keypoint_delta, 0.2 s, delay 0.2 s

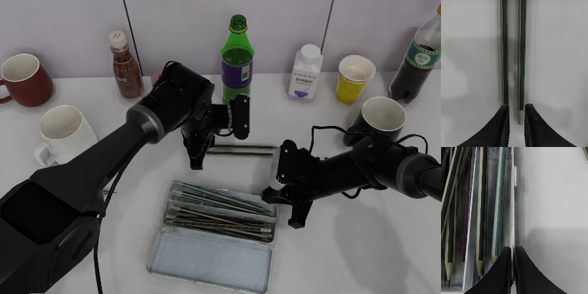R 81 680 337, -65 75 12, 19 0 98, 2. L -41 658 441, 6 97 24, -3 24 -97, 11. Camera 713, -1 84 55, 100 1 0

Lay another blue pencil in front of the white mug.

R500500500501500505499500496 L500487447467500497475505488
